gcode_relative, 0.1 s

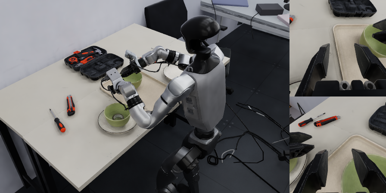R 384 64 116, 57 68 -46, 67 -71 -22, 43. L 364 151 108, 82 -32 -48, -26 -95 19, 43. Camera -439 913 918, 49 -61 -63, -78 -62 0

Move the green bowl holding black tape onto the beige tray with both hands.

T1 G91 G1 X-15.1 Y22.4 Z-1.2 A-0.2 B-0.5 C1.2 S47.3
T2 G91 G1 X-18.0 Y23.2 Z-0.8 A0.0 B-0.2 C1.1 S47.0
